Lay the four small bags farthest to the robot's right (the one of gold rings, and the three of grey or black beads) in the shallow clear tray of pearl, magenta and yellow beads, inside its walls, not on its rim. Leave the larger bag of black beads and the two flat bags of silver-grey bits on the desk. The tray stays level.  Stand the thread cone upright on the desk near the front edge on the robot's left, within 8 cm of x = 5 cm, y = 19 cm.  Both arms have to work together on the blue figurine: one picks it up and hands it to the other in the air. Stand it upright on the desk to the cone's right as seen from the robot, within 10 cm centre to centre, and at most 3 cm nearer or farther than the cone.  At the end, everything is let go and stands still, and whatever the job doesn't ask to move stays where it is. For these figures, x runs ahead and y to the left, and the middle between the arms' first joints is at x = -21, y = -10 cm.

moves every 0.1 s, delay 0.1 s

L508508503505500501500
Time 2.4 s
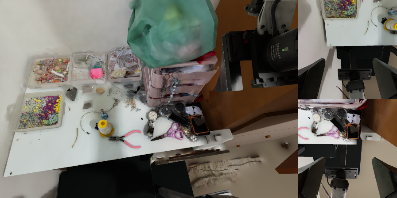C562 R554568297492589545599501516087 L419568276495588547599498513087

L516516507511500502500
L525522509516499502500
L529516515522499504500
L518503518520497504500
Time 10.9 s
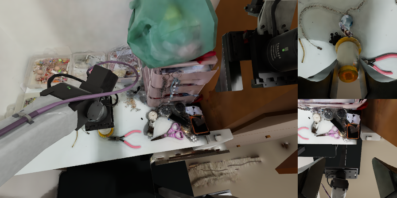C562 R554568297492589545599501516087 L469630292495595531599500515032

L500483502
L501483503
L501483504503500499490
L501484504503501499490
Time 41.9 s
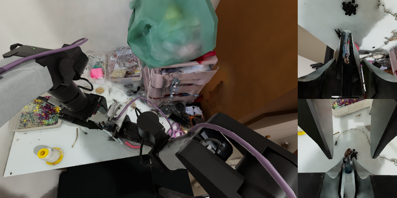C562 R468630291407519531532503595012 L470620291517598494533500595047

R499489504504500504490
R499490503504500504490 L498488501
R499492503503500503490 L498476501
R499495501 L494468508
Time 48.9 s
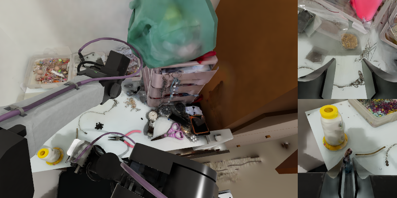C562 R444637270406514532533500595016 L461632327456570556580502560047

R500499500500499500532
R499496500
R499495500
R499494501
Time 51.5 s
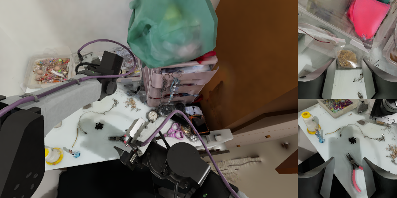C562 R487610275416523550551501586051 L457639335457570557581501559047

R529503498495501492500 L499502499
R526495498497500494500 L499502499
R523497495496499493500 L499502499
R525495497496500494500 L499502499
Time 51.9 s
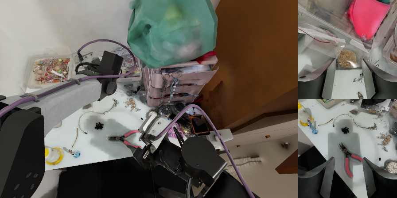C562 R497610277421530553556502583051 L457639335457570557581501559047

R519494497498499495500 L499502499
R514497494498498496500 L499502499
R512499494498497496500 L499502499
R512496495498498497500 L499502499
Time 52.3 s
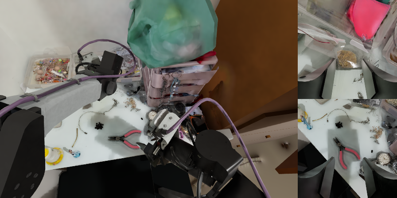C562 R503608278423534554558502581051 L457639335457570557580501559047

R511493497499498498500 L499502499
R509493496 L499502498
R508494496500498498500 L499502498
R507494495 L500502498
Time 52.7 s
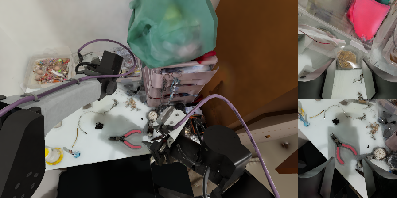C562 R507607278425537555560502580051 L457639335457570557580501559047

R506492496 L499502498
R505493496 L499502498
R502495496 L499502498
R500495495 L499502498
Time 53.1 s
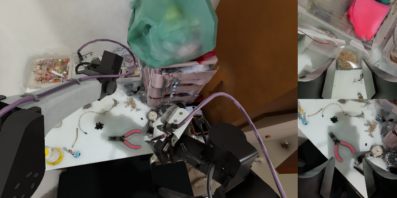C562 R509607278426538555560502580051 L457639335457570557580501559047

R500495496 L499502498
R500495496 L499502498
R500494497 L499502498
R500495497 L499502498
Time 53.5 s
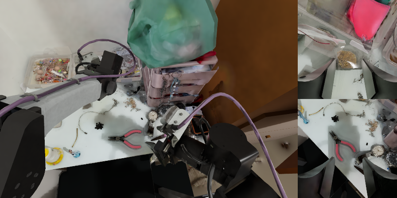C562 R509607278425538554559502581051 L457639335457570557580501559047

R500497499 L500502498
L500502498
L499502498
L499502498
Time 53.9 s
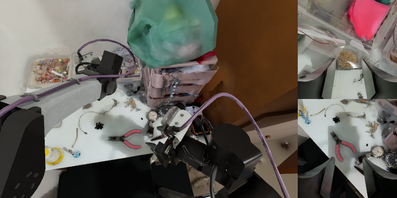C562 R509605277424538553558501582051 L457639335457570557580501559047

L500502498
L500502498499500500462
L499502498499500500462
L499501498499500500477
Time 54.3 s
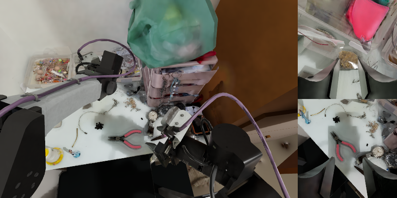C562 R509605277424538553558501582051 L457639335457570558580500560032

L499501497499500500480
L499501497499500500480
L500501497499500500480
L501493491
L502485485
L503478476
L505470468
L506470475
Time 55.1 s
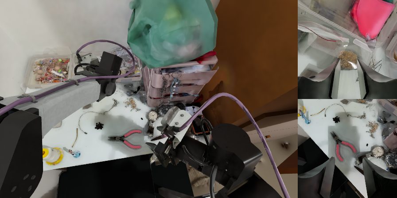C562 R509605277424538553558501582051 L455639332456571555580502560030

L508471488503500499490
L511472500507500498490
L512471504508500497490
L512471505509500497490
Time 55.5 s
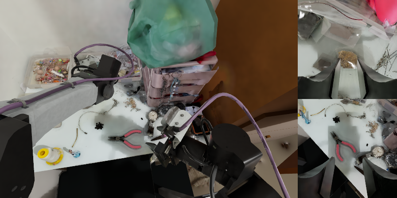C562 R509605277424538553558501582051 L454639326455573551580508560030

L512471505509501497490
L510472506509500498490
L506477507508500498490
L502487506505499499490
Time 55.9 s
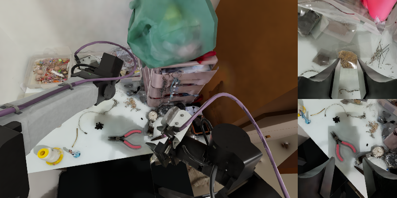C562 R509605277424538553558501582051 L457634326457572554581504559030

L499495504
L499499504
L499499504
L500499503
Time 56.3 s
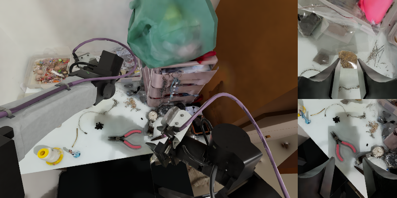C562 R509605277424538553558501582051 L457632326457571555580502560030

L500499503
L500500503
L500500503
L500500502
hold
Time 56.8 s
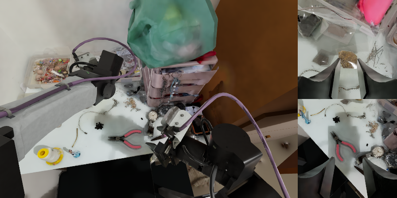C562 R509605277424538553558501582051 L457632327457571556580502560030

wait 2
L490492499500506500490
L480484496500512500490
L469480492500518500490
L463476491500522499490
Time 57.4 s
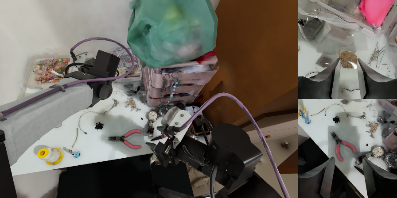C562 R509605277424538553558501582051 L453630326458570558582502556030

L475482496500520498490
L479489496499522498490
L479496494499524498490
L485500491498522498490
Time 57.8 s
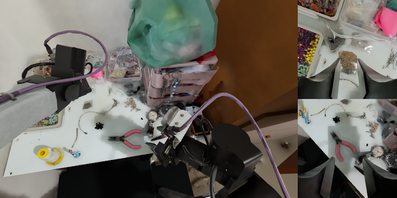C562 R509605277424538553558501582051 L440624323468570564590502543030

L478498493500522498490
L478497495501524498490
L484499495501521498490
L480501494501521498490
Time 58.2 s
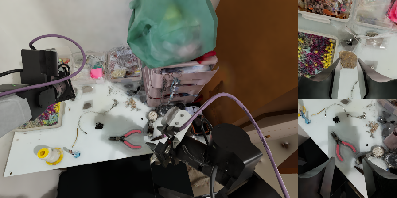C562 R509605277424538553558501582051 L429624321476572565594503533030

L480502494502523498490
L487502495502521497490
L481503494502521498490
L481504495503523498490
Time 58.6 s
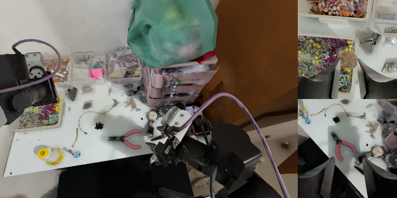C562 R509605277424538553558501582051 L419626318483573567598502522030

L488505496503521497490
L486509495503520497490
L492511496502520497490
L493515496501520497490
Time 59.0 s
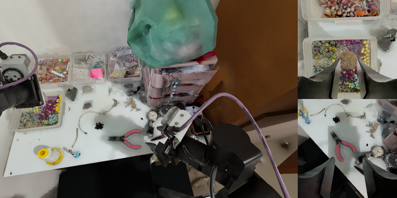C562 R509605277424538553558501582051 L409626316492571570599502510030

L497517496500516497490
L504521498500513496490
L510521501501511496490
L512522501501509496490
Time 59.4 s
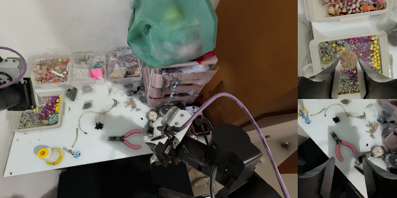C562 R509605277424538553558501582051 L405628315497571570600503501030

L511523499500508496490
L510520499500507496490
L509519500500507496490
L509519499500506496490
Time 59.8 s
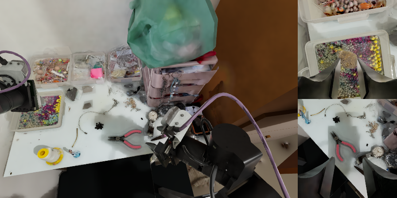C562 R509605277424538553558501582051 L405631316499571571600503499030

L509521498500506495490
L510521497500506495490
L510518498500506495514
L509514498500505496514
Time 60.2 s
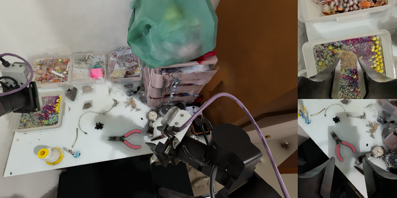C562 R509605277424538553558501582051 L405633316499571571600503498030

L509512498500505496512
L509513497499505496500
L510513497499505495500
L509512497499505496500
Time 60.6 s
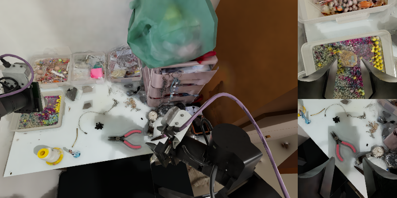C562 R509605277424538553558501582051 L406634316500570571600502497042

L506507498500504497500
L503502500500503498500
hold
hold
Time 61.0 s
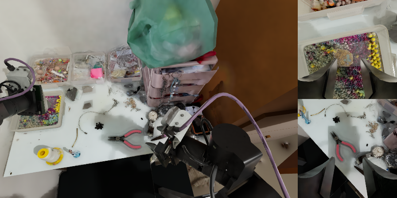C562 R509605277424537553558501582051 L408637315505571570600499493042

hold
hold
L500482501
L500465501
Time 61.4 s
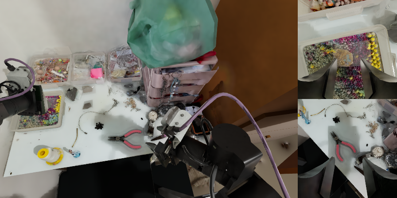C562 R509605277424537553558501582051 L408637315506571570600499493042

L513458503502504499500
L526455504504509499500
L540463504506514498500
L550471507506517497500
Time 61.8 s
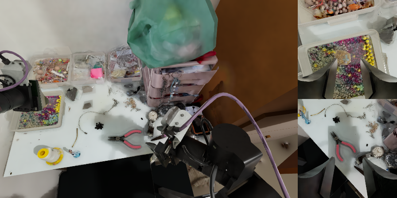C562 R509605277424537553558501582051 L410629316509570571599498490042

L541478505505514498500
L540481504505514498500
L541482504506515498500
L536482503506513498500
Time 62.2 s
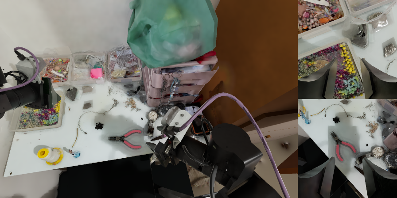C562 R509605277424537553558501582051 L422627319522567571597495475042

L540484504507515498500
L543485505508516497500
L536487505508513498500
L540490505508515498500
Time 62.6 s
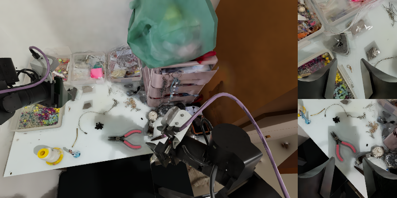C562 R509605277424537553558501582051 L433626320534564569592493462042

L542494505508516497500
L536496504507513498500
L540501504506514497496
L543506504505516497500
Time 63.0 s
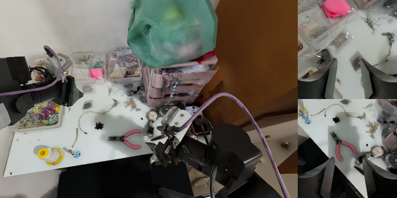C562 R509605277424537553558501582051 L444624323545558568586494449042

L536506503504513497500
L540505503505515497500
L541502505507515497500
L535501505506513498500
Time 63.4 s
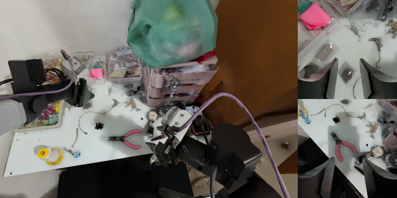C562 R509605277424537553558501582051 L454627324555555563578493438039

L539501506506515497500
L542499508507516497500
L535496509507513497500
L537494509508514497500
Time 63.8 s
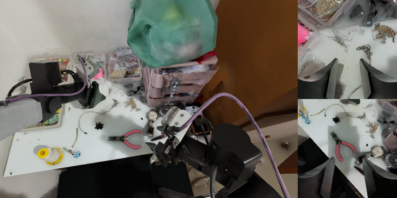C562 R509605277424537553558501582051 L467631324566551555567493426039

L533492509508513497500
L533492510508513497500
L528492507506510497500
L525492506506509498500
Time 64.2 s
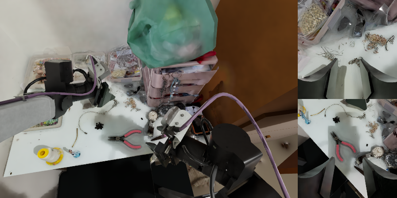C562 R509605277424537553558501582051 L474631326572547550560494420039

L522492506505508498500
L521493506505507498500
L519493505504507498500
L518494503504506499500
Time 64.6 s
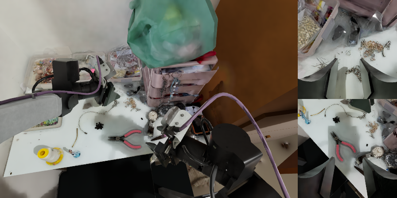C562 R509605277424537553558501582051 L479631327576545547554495416039

L517493504504506499500
L518494503504506499500
L517494504503506498500
L513494503503505499500
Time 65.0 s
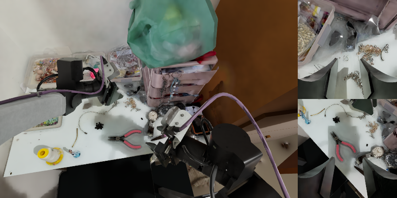C562 R509605277424537553558501582051 L481631328578544544551497414039

L510493502503503499500
L509493501502503499500
L509494501502502499500
L508494501502502499500
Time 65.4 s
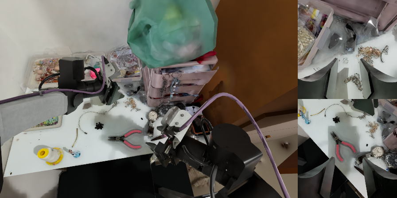C562 R509605277424537553558501582051 L482631328579543544549497413039

L507495501
L504495501
L502496502
L500498501
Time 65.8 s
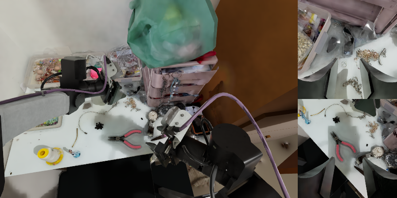C562 R509605277424537553558501582051 L484630328580542543548498412039

hold
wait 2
L511501506
L519502511
L520503512
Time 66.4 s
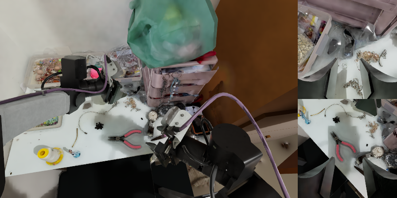C562 R509605277424537553558501582051 L486629329581541542547499412039

L516511510
L508516509498496502500
L503516510498495502500
L499516508498495502500
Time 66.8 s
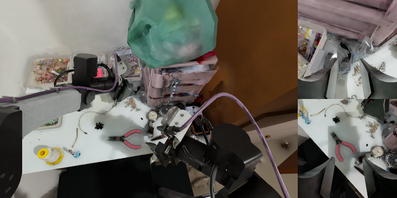C562 R509605277424537553558501582051 L493631331583540540544498410039

L497514507499495502500
L495514506500496502500
L495515505500496502500
L495514504499496502500
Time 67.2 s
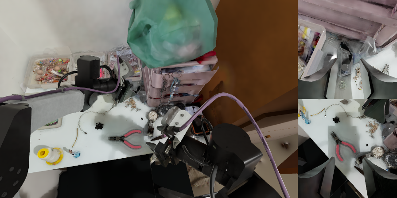C562 R509605277424537553558501582051 L494633332582540540545499411039

L495516503499496502500
L495517502498496502500
L495517502498496502500
L494516501497496502500
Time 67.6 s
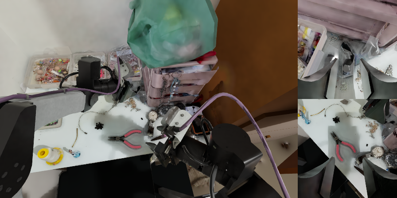C562 R509605277424537553558501582051 L494635333582539541545499411039

L494513500498496502500
L494511500498496502500
L494511500498496502500
L494512499497496503500
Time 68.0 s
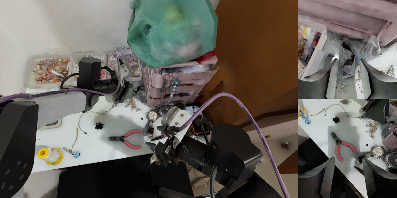C562 R509605277424537553558501582051 L494635333582539541545500411039

L495512498497496502500
L496511497497497502500
L497508497497499501500
L499504499
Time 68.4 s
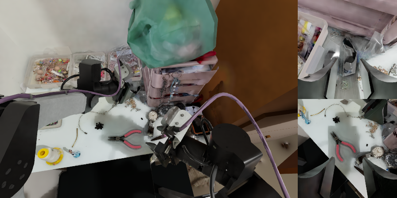C562 R509605277424537553558501582051 L493638333580541543548499412039

hold
hold
hold
L499500500500500500461
L500499500500500500461
